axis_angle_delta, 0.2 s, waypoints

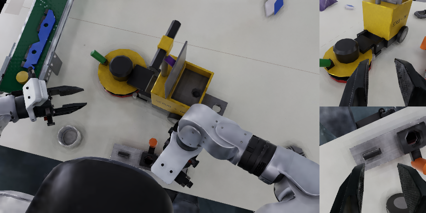R 163 -52 88, -29 15 -95, 40 92 2, 37. L 241 185 128, 48 -84 -26, -87 -50 1, 30. Camera 83 -36 761, 27 7 -96, 24 -97 0

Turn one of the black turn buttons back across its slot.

right position: -0.3 -0.5 0.0; rotation: -0.21 -0.25 0.95 10.0; gripper: 3.8
left position: 0.0 0.0 0.0; rotation: -0.19 0.95 0.24 0.2; gripper: 3.0
